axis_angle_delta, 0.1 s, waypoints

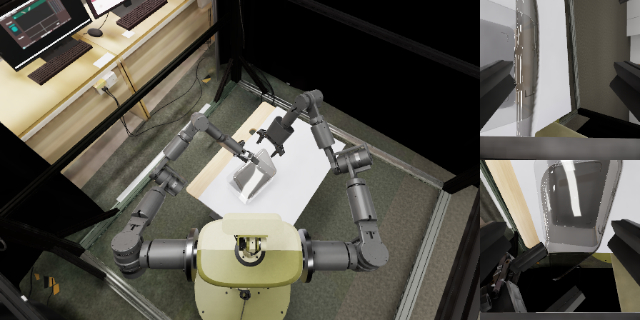R 501 -91 290, -8 32 -94, -69 -70 -18, 78. L 447 -33 262, -26 -71 -65, -47 -50 73, 78. Camera -118 39 1387, 46 -1 -89, 1 -100 1

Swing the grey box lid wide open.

right position: -0.1 0.0 -0.2; rotation: 0.70 0.68 0.21 0.2
left position: -0.1 -0.1 0.0; rotation: -0.61 -0.51 0.61 0.7
